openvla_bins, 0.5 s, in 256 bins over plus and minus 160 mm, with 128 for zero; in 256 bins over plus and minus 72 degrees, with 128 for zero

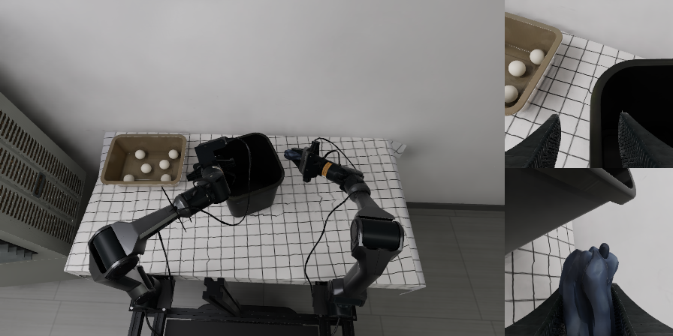R 147 -47 987, -67 -39 63, 13 -90 -41, 27. L -137 -17 894, -22 -29 93, 94 -32 13, 41. Camera 1026, -1 -50 -87

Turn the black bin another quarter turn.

128 128 128 128 128 128 0 132 142 153 122 130 127 108
